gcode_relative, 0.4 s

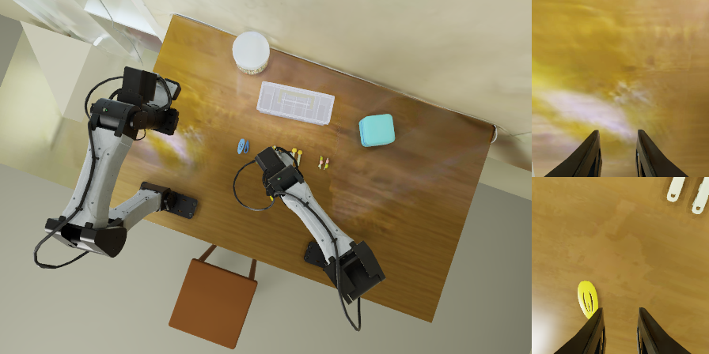R 178 -46 55, -2 -2 -100, 38 -93 1, 26. L 247 320 175, 24 0 -97, 0 -100 0, 28. Camera 157 -3 942, 3 2 -100, 34 -94 -1

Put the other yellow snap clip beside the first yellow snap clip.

T1 G91 G1 X-14.3 Y11.6 Z-0.3 A0.2 B0.1 C2.5 S26.3
T2 G91 G1 X0.0 Y0.0 Z0.0 A0.0 B0.0 C0.0 S28.5
